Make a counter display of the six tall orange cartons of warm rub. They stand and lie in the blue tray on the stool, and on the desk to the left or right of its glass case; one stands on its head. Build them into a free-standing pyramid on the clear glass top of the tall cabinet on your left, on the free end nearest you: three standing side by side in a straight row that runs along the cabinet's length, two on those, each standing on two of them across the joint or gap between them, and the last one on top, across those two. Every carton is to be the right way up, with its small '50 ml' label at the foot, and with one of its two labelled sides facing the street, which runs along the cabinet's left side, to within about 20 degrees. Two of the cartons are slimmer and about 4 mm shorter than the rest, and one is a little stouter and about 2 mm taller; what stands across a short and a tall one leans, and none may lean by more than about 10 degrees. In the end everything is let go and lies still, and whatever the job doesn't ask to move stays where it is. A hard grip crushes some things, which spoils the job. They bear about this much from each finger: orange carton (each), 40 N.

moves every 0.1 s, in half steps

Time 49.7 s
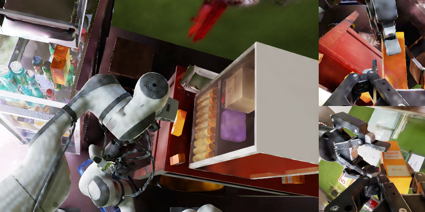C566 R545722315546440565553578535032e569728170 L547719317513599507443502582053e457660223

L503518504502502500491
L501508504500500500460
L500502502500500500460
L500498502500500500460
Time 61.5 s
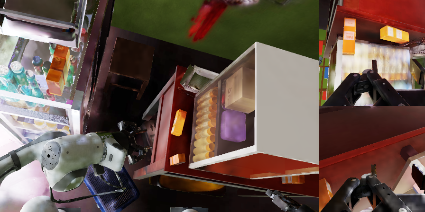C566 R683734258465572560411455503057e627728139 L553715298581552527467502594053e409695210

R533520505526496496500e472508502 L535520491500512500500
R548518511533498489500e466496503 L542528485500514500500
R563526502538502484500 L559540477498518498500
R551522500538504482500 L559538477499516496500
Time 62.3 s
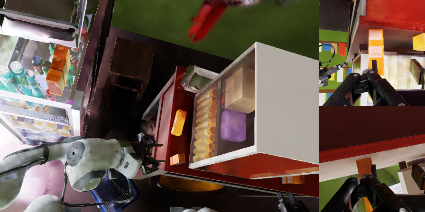C566 R704740258485546587402480494057e613734140 L570729288585551512485501599053e414689230

R523498507520508485500e473504506 L523530478502506500500
R524500509518508485500e475480508 L516524485502506500500
R523500505514510488500 L514520488
R515498504515508490500 L512516488500504500500
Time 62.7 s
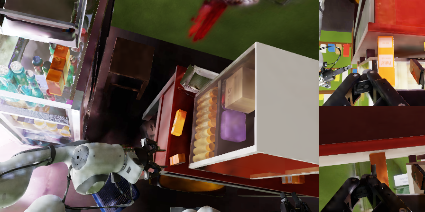C566 R709740258495539592401489499057e608734142 L573734284586550510488500599053e416687234

R513494506515504490500e485492506 L510514488
R511496506509502493500e491468505 L507510495
R511500504507504495500 L504506497
R510496502509506493500 Le498504510
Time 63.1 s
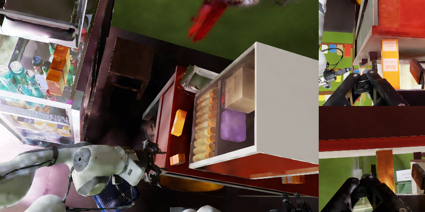C566 R712740258500532595400495502057e605731143 L575736283586550509489500599053e418686235

R511494504515508490500e483498507 Le495508509
R511496504513506490500e483486509
R505500503506504497500
R499498506
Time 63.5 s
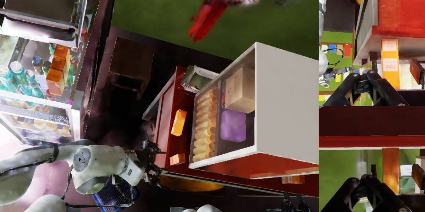C566 R714739258505527596400499506057e602730144 L575736283586550510489500599053e417687236

R499496506
R499496506
R499496504
R499496504
R499496504
R499496504
R499496504
R499498504
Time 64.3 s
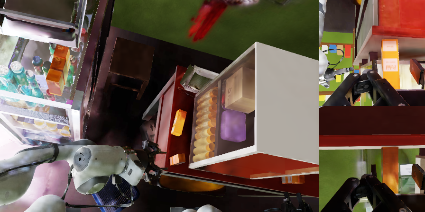C566 R714739258505526596400499506057e603730144 L575736283586550509489500599053e417687236

hold
hold
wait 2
R501504518 L515510504
R499508535 L531520507
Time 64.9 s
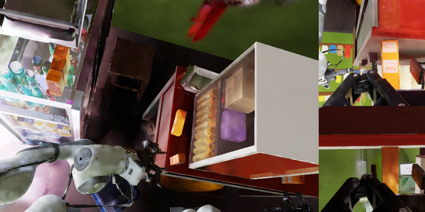C566 R714739260505526597400499505057e604729143 L576737283586551509489500599053e419685238

R499512549 L548528509502498500500
R503516548e539462492 L552528508
R504514540e536462495 L542524508
R503512534 L533518507
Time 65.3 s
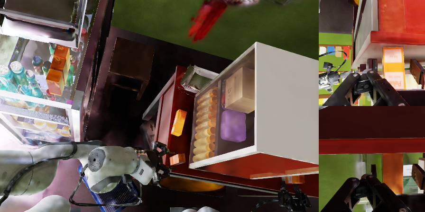C566 R714742269505526597400499505057e611725142 L585742284586551510489499599053e432677246

R503506520500500498485 L523510505500500500490
R502506514500500498485 L515508504502500500490
R501506504500500500460 L506504501502500500460
R500504502498500500460 L502502502500498498460
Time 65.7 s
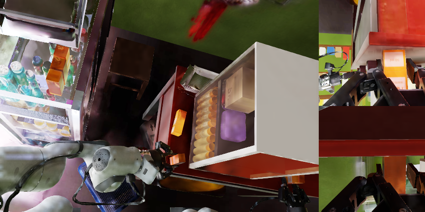C566 R714742272505525597400500505038e614724141 L588744285586551510489499599036e437675249

R502502500498500500460e499484504 L500500500500500498460
R502502500498500500466e499482504 L500500500500500500469
R500502500500500500475 L500500498500500500470
R500502500500500500476 L500500498500500500470
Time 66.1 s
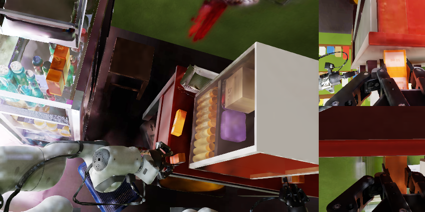C566 R714742272505526597400499505024e614722141 L588744285586550510489499599030e437675249

R500494500500500500476 L500492498500500500470
R500486500500500498476 L500484498
R500470500 L500468500
R500460498e495486505 L498460500
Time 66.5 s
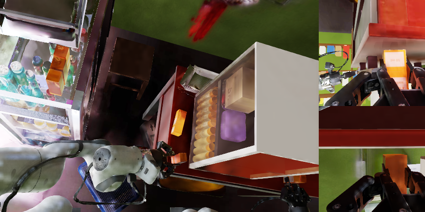C566 R714738273505525597400500505024e614722141 L588740285586550510489499599030e435675248

R500454498e495482505 L498452498
R500452498 L498450498
R500472498 L498470498
R498490498 L498490500
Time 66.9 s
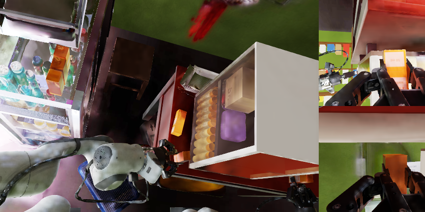C566 R714731272505526596400500506024e613720142 L588732285586551510489499599030e432676245

R500500500
hold
hold
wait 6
R491490495492492499490 L490488504500498502490
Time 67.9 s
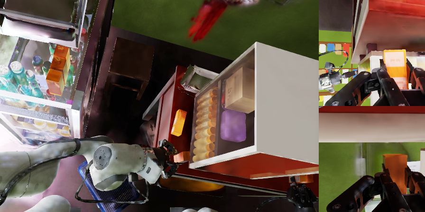C566 R714731272504526596400500504024e614720142 L588732285586550510489499599030e431677244

R484482490486486498490 L481474509501496506490
R474466486477478497490 L466458515504496510490
R464458487477474497490 L458450519504496512490
R456450489479472497490 L454450519504494512490
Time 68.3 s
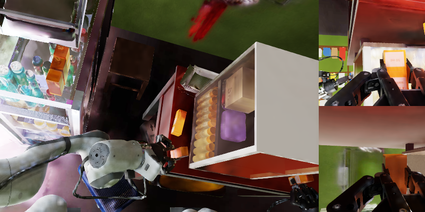C566 R707723270490539592401503488024e615716143 L582724289582555514486496599030e425679236

R457454486485474496490e515474506 L454452519504494514490
R455458485490476498490e509482505 L455454521506494513490
R453458481492476499490 L455454521504494514490
R452458475496478499490 L453456521504494514490
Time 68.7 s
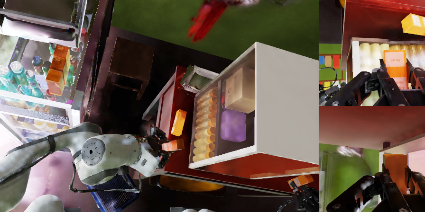C566 R697714267474546585405504470024e618713143 L573715293577561520482491598030e420682228

R453458473498478498490 L453456521504496516490
R451462471500480498490 L453454523504498514490
R449464471500480498490e494496503 L453454523502498514490
R447466474500480498490e490492504 L453456523500500512490
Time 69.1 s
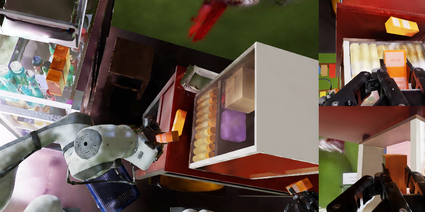C566 R686706261462546580411506455024e619716142 L563706298570568523481488597030e418684224

R447470474500480498490 L455456523500500512490
R446470478498480498490 L455454523500502512490
R443472483498480498490e494492503 L455454521498504512490
R440474489496482499490e491484507 L455454521498506510490
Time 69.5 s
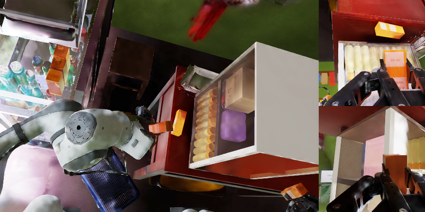C566 R674700256451548573419507442024e618715142 L554697303565573521483486598030e417684224

R440478491493484497490 L457454525498506510490
R437480496491484495490 L458456527495506509490
R435480500491482497490 L458456527495508509490
R436482506491484497490e497480509 L456458527495510507490
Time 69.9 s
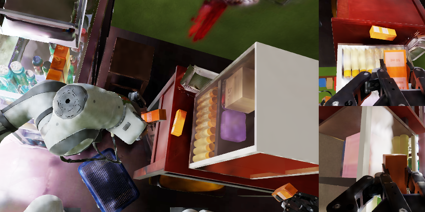C566 R660696256444553564427506431024e617713143 L545688309561577517488488599030e419683227

R438484507491486497490e491478509 L456460529493510507490
R438486507489490496490 L454460531493510505490
R437486510489490496490 L454460531495510505490
R436486508491490495490 L452464530494508503490e517488516
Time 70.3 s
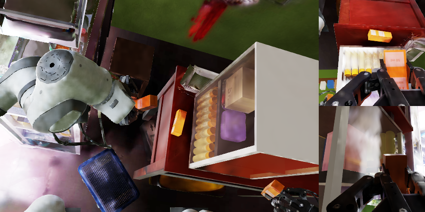C566 R647693257441559555434503425024e616710145 L536680315560580510495491599030e421682231

R436486508493490495490 L452466530494508503490e517486516
R434488506495492495490e483494507 L450468532494506501490
R434488504495492497490e477496508 L450468532494506499490
R434492504495492497490 L448470532493506495490
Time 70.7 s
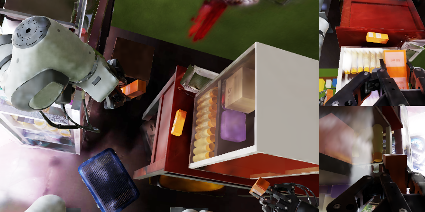C566 R633690258439563548440503420024e614710145 L525673322561579505498495600030e423680235

R436490502497492496490 L446470531493506495490
R433490500498494498490 L445470527493504493490
R433492496498494498490 L445470527493504491490
R433496496498492498490 L445472525494504489490
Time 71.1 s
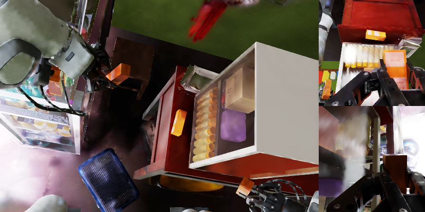C566 R621688257438565544445504417024e612711145 L516668327565576501500499600030e423681238

R435494498500492498490e478508503 L445472523494504487490
R435494496500492500490e478510503 L444472519496504484490
R435498496500492500490 L442472519496506484490
R433500496498492500490 L442472517496506484490
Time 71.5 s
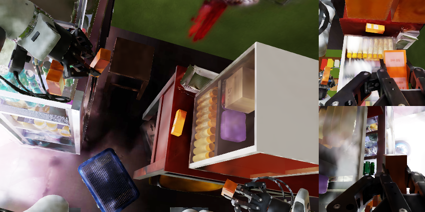C566 R605687256436566539452504413024e609714145 L503662332573568496503502600030e421685243

R433498496498492500490 L442472517498506484490
R433498496500490502490 L440474515500506484490
R437500500500490502490 L441478513498506484490
R462502502500494502490 L463486508498506490490
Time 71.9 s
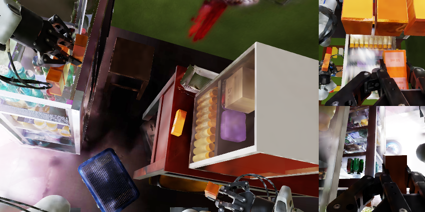C566 R593686254433566534458504409024e608716145 L492657335580560494506502600030e420688247

R468500505500496502490 L473488506501506492490
R468500503499494504490e492500503 L473488506501504492490
R464502504498494502490e490500504 L462488506498504490490
R475502506 L468494505499504492490
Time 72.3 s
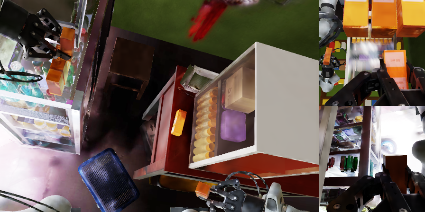C566 R585687254431565531463504407024e608716145 L485655337584554491509502600030e420690250

R481500505500498502490 L483494505501504494490
R483500505 L484494502
R486502504500498502490 L482496499499504496490
R486502504500498502490 L484496500501504496490
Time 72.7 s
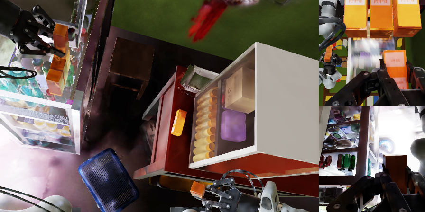C566 R582686254430565530464504407024e607716145 L482654337585552491510501599030e420691252

R486502504 L486496502
R487502506500498502490 L484498502499502496490
R491500505 L488498500
R497500505 L494500501
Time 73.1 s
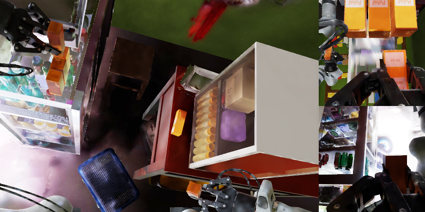C566 R579687255429564528466504406024e607716145 L480653338586550490512500599030e420692253

R503500504
R503500504
R503500504
R503500504
